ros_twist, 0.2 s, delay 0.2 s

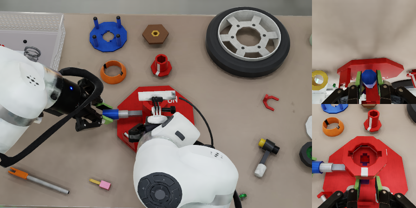R 365 0 56, 70 3 -72, 5 -100 1, 29. L 388 129 53, 6 -61 -79, 100 7 2, 27. Camera -13 -8 861, 47 2 -88, 2 -100 -1

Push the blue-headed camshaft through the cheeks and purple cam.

right_twist: {linear: {x: 0.000, y: -0.003, z: -0.002}, angular: {x: 0.00, y: 0.00, z: 0.00}}
right_gripper: {position: 0.029}
left_twist: {linear: {x: 0.000, y: 0.000, z: 0.000}, angular: {x: 0.00, y: 0.00, z: 0.00}}
left_gripper: {position: 0.000}
